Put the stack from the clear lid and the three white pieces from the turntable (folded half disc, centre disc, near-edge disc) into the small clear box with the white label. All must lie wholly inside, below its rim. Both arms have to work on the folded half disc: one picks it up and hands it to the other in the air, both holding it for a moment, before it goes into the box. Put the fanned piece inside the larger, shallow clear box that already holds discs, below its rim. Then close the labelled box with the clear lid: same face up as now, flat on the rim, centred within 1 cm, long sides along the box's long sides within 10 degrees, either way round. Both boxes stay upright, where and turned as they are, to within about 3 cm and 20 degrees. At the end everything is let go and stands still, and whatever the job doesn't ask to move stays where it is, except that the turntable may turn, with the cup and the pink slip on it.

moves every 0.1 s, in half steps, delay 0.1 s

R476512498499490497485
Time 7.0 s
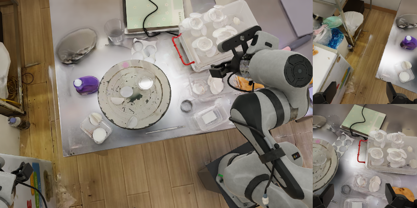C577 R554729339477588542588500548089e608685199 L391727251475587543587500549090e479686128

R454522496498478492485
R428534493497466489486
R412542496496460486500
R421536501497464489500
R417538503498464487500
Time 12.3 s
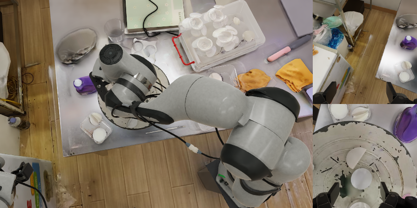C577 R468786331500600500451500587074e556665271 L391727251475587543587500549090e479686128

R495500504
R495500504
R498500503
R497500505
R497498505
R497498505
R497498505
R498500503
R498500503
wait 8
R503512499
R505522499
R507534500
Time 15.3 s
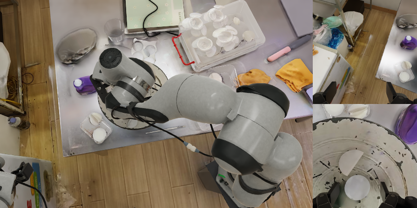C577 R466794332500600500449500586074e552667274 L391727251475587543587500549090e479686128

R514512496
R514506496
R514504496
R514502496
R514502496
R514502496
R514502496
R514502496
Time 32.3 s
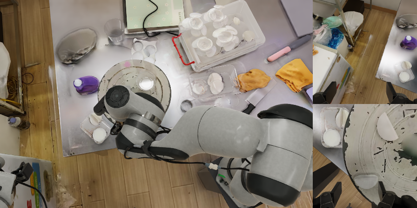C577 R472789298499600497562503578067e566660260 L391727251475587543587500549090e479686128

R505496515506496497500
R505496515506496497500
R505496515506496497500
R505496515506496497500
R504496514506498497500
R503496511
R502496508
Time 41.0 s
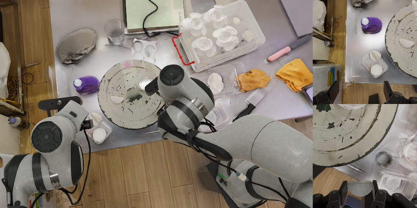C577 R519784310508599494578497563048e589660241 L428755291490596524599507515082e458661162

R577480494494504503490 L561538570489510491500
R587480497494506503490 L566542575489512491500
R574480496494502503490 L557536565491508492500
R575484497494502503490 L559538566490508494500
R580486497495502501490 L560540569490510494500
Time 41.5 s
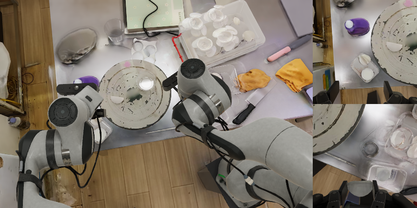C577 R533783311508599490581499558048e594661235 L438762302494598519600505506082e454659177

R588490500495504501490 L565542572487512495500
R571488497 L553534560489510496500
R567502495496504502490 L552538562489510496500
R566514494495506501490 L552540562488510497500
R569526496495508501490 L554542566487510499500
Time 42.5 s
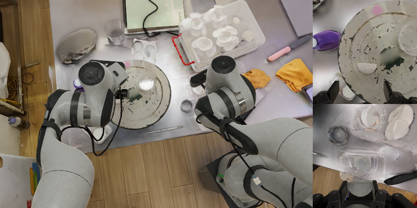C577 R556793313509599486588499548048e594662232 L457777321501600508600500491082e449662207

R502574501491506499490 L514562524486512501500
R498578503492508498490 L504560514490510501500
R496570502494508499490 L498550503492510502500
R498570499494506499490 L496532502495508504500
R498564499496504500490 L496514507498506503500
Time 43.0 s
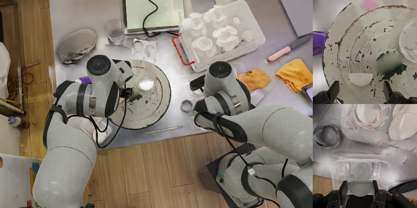C577 R557807312510598483589499545048e588659245 L460789324502600501599498486082e446667218

R498556499 L498504508501506503500
R498544499 L498500508
R498536499 L496500507
R499530502 L497500505
R499524502 L497500505
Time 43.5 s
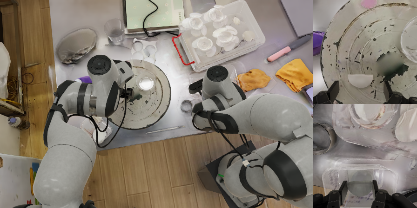C577 R557816312510598482589499545048e582658257 L459790324502600500599498486082e446668219

R499522502 L497502505
R499522502 L497502505
R499522502 L497502505
R500522500 L497502505
R500516500 L497502505
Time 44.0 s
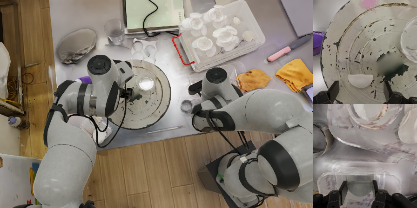C577 R557820312510598482589499545048e579659262 L459790324502600500599498485082e446668219

R499510502 L497502505
R499506502 L498502503
R498502503 L500502504
R498500503499502502514
R498500503499502502512
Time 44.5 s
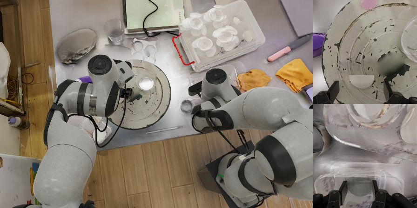C577 R558821311511598482589499545048e578659264 L459790325501600501599499484082e446668219

R498500503499502502512
R498500503499502502509
R498500503
R498500503
R496500502
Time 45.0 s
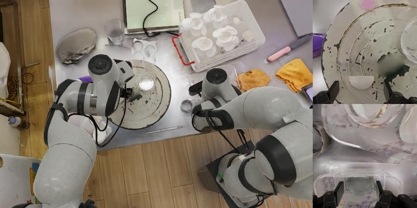C577 R558821311510598482590499544060e578659264 L459790325501600501599499483082e446668220

R495500501
R493500500
R493500500
R495500501
R496500502
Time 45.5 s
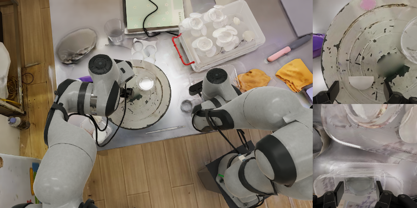C577 R558821311510598482590499544060e579659264 L459790325501600501599499483082e446668220

hold
hold
hold
hold
hold
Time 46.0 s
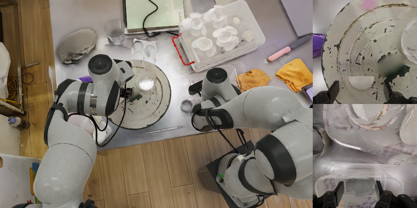C577 R557821312510598482590499544060e578659264 L459790325501600501599499483082e446668220

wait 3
L499510497
L499518497
L499520497
L499524497
L499526497
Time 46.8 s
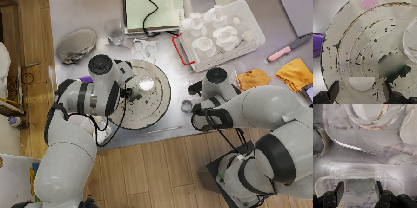C577 R557822312510598482590499544060e578659265 L459791325501600500599499483082e446668220

L499524497
L500524496
L500524496
L500522496
L501516494
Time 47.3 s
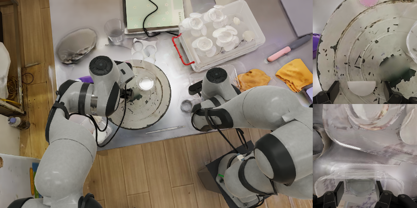C577 R557822312510598482590499544060e578659265 L459795326501600500598499483082e446670222

L501512494
L500506493
L500504493
L500504493
L500504493
L500504493
L500504493
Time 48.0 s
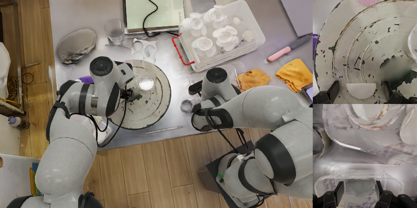C577 R557822312510598482590499544060e578659265 L459796326501600500598499483082e445670223

L500502493
L499498495
L500496496
L499496497
L499494497
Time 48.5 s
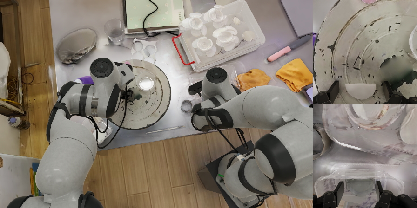C577 R557822312510598482590500544060e578659265 L459797325501600501599499483082e445670223

L500494496
L500494496
L500494496
L500494496
L500494496
L500494496
L500496496
L499496497
L499496497
L499494497
L499494497
L499496497
L498494496499500502460
L498496496499500502460
L499496497500500500460
L502500492498500499460
L501506491496500500460
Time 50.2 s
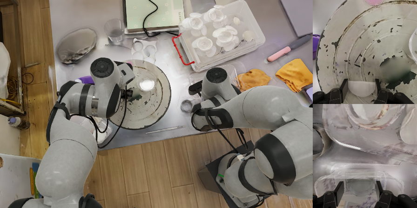C577 R557822312510598481590500544060e578659265 L459795326501600502599500483052e446669222

L501504491496498500460
L501504491496498500460
L501504491
L501504491
L501504491
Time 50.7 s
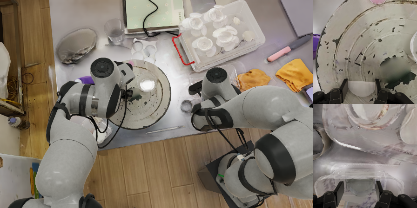C577 R557822312510598481590500544060e578659265 L459795326501600502599500484052e446669222

L501504491
L501504491
L500504493
L499504495
L498504496
L498504496
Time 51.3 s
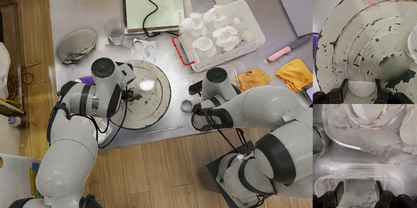C577 R557822312510598481590500544060e579659264 L459795325500600501599500484052e446669222

L498504496
L498504496
L498504496
R500476500 L498480496
R500454500 L498458496
R497426501499500506500 L498446499495494493490
R496406502497502512500 L501440505495488485490
R497422501499502513500 L503448511495488485490
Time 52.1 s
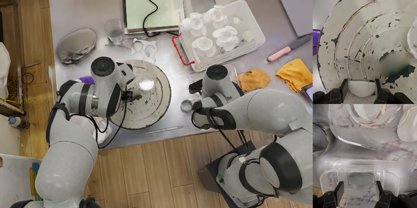C577 R557816311510597479590501544060e582659258 L459793323500600498599500485052e446669221

R499420502497502521500 L504458514491484479490
R499420497493504528500 L506466513488478472490
R499428497492504530500 L507472516488478472490
R497418501490504533500 L507472520487476470490
R494412503488506537500 L509474524487474467490
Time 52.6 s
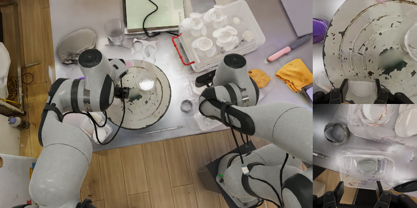C577 R557800311495597475589516543060e592660241 L458787321509599492600490498052e445668220

R493424505491506532500 L510478527487478470490
R484422512489506535500 L511480529487474467490
R474422513487506539500 L514478531484470463490
R479444513488504530500 L513482533487476470490
R467446521488504530506 L511480534487474467490
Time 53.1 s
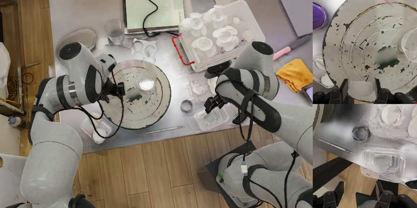C577 R554785311472590468583539539060e600663233 L459783320526595485596477516052e442669221

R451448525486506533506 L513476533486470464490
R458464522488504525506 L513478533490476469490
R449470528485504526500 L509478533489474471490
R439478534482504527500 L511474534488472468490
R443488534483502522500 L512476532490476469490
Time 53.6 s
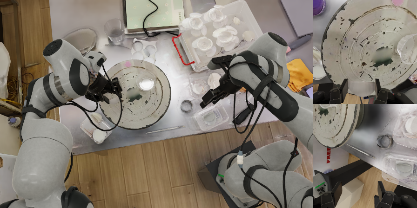C577 R545773313452580464573559535066e602663234 L459780320541589481588467533052e439671224

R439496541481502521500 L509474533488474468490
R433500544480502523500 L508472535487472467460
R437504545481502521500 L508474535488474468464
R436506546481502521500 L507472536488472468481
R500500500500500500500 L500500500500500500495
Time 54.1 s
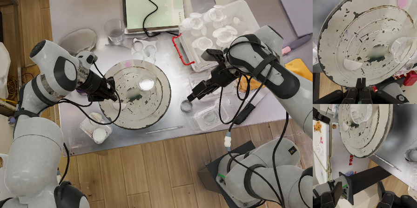C577 R531766317435564458558577529066e601661244 L460777320555581480577460550002e436673226

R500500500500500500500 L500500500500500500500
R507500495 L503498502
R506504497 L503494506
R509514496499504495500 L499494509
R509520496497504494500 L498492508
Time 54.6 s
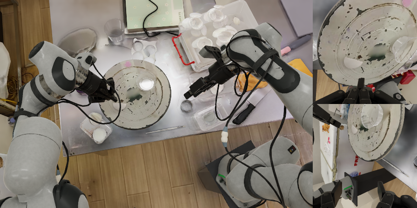C577 R528762318433561458553579530066e601661246 L460778319556580479576460552000e435673226

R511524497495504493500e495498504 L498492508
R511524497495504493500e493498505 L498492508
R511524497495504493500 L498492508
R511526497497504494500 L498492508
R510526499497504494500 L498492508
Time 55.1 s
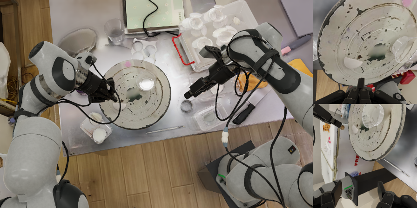C577 R528762317433561458553579530066e601661246 L460778319556580479576460552000e435673226

R510526499497504494500 L498494508
R510526499497504494500 L498496508
R510526499495504493500 L499498506
R510526499495504493500 L499500506
R510526499495504493500 L500500507
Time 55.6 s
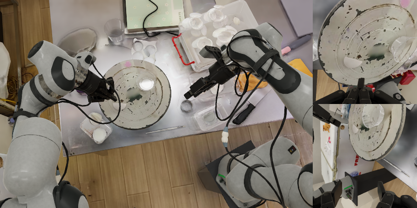C577 R528762317433561457553579530066e601661246 L460777319556580479576460552000e435673226

R509526501496504491500 L500500507
R509526501498504492500 L500500507
R509526501498504492500 L500500507
R508524502498504492500 L500500507
R510524503498504492500 L501500505
R510522503498504492500 L501500505
R510522503498504492500 L502500504
R508522502498504492500 L502500504
R508522502498504492500 L505508503509510508540
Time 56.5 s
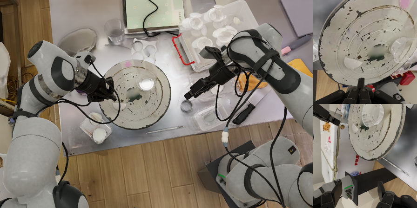C577 R528762317433561457553579530066e601661245 L460777319556580480576460552000e435673225

R508522502498504492500 L505516503515520518540
R508522502498504492500 L505522499521528528540
R508522502498504492500 L508526491522532534540
R507522504498504492500 L508528486526534536534
R507518504498504492500 L506528482525534537521
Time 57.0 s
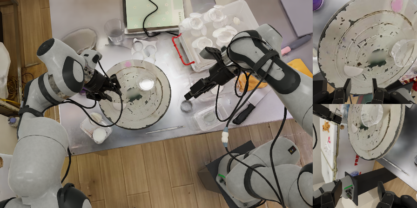C577 R529763317433561458553579529066e601661245 L460779322544588483585464538049e438672224

R507514504499502495500 L500526479525534537508
R506512506 L499526478525534537500
R506510506 L499526478526534536500
R504510505 L500526479524536535500
R504510505 L499526478523536536500
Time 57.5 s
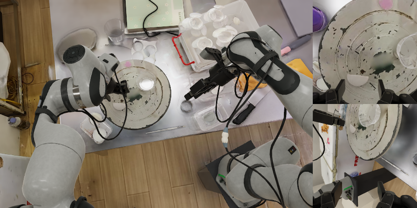C577 R529764317433561458554579528066e601661245 L461784322521597492597480515063e444668219

R504510505 L498526480523534536500
R504510505 L498524483517524526500
R504510505 L498522483509514517500
R505508503 L496520484504506509500
R505508503 L493520489502502508500
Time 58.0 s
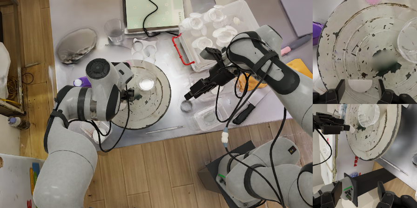C577 R529764317433562458555579528066e600661246 L462788321506600501600494497063e447666216

R503506502 L493520492503500506500
R503504502 L495518493501500505500
L495514493
L495510493
L496508495
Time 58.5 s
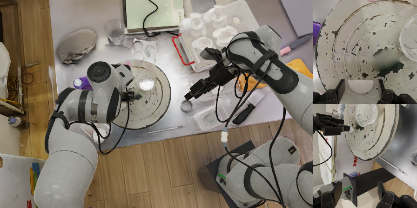C577 R529765317434562458556578528066e600661246 L462790320505600502600495496063e447666216

L496508495
L496508495
L496508495
L496508495
L496508495
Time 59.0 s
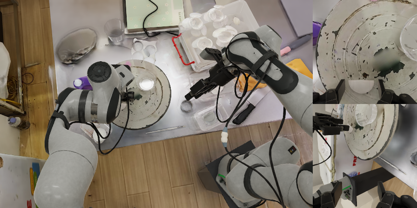C577 R530766317434562458556578528066e600661246 L462790320504600502600496496063e447666216

L498506496
L499504497
hold
hold
hold
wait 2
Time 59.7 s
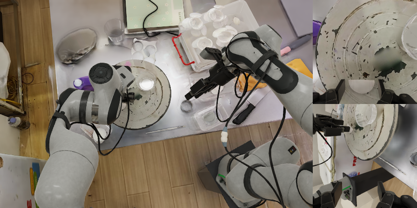C577 R530765317434562458556578528066e600661246 L462791320503600502600497496063e447666216

hold
hold
L499508497499502502500
L500514496
L500518496499504502500
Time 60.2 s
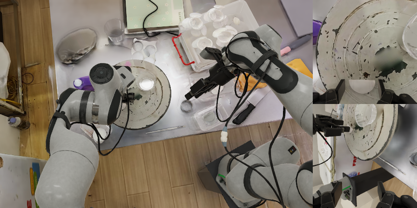C577 R530765317434563458556578528066e600660246 L461791320502600502600498496063e447666216

L502520497
L503522499
L501524503
L501526505
L501522505
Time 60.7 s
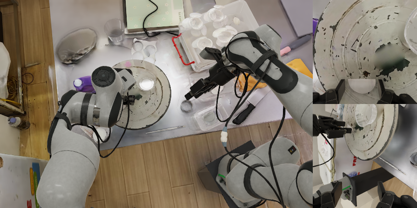C577 R529765317434562458556578528066e600660246 L461794318501600502600499494063e448666216

L502518508
L502514508
L504512509
L504510509
L504510509
L502510508
L502510508
L502510508
L502510508
L502510508
L502510508
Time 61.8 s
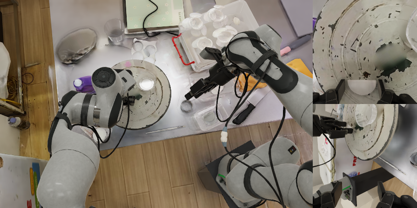C577 R530765317434562458556578528066e600660246 L461795318501600502600499494063e447666216

L502508508
L502504508
L502500508
L503500506
L501500505
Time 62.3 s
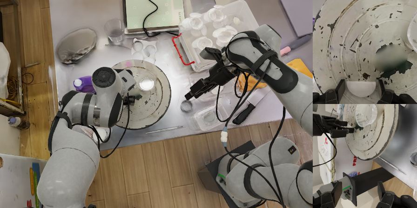C577 R530765317434562458556578528066e600660246 L461796318502600502600499494063e447667217

L502500504
hold
hold
L501500503498500499460
L502500501498500499460
L502502501498500499460
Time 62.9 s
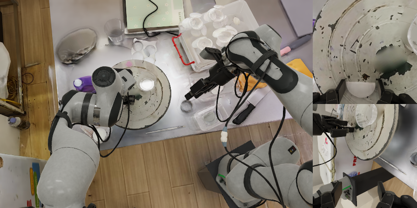C577 R530765317434562458556578528066e600660246 L461796319502600502600499494057e447667218

L504506493497500501460
L504506493497500501460
L504506493497500501460
L504506493
L502504492
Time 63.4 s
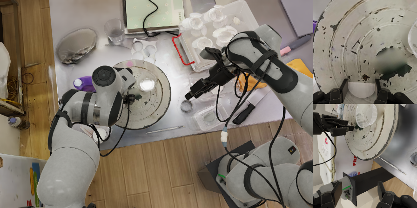C577 R530765317434562458556578528066e600660246 L461795320501600503600499494052e447667218

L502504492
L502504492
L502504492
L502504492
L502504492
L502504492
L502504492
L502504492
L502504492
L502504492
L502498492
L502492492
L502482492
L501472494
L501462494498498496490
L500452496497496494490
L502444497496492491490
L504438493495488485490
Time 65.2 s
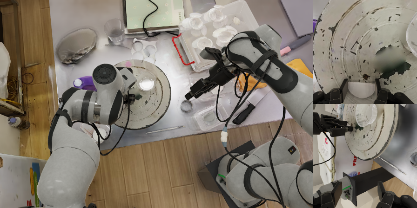C577 R530765317434562458556578528066e600660246 L461794319501600500600499495052e447667218

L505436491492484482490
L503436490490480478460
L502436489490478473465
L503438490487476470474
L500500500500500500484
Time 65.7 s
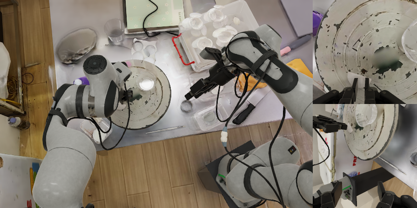C577 R530765317434562458556578528066e600660246 L462788319510599494599490507008e447667217

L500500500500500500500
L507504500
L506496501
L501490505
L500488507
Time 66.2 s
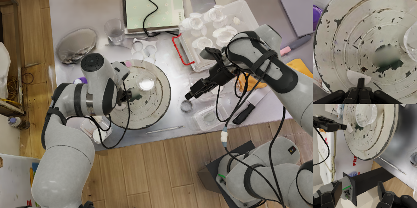C577 R530765317434562458556578528066e600660246 L462789318511599491599490509000e446667218

L500486507
L498490508509512501540
L498492508513526505540
L495494509517540507540
L497496505518548508540
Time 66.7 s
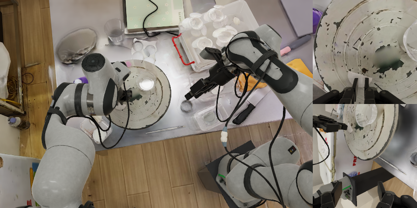C577 R530765317434562458556578528066e600660246 L462789319509599492600491503022e446667218

L497496501518550508539
L495496497518550508526
L493496496517540507513
L492496493513530505500
L493496492510518503500
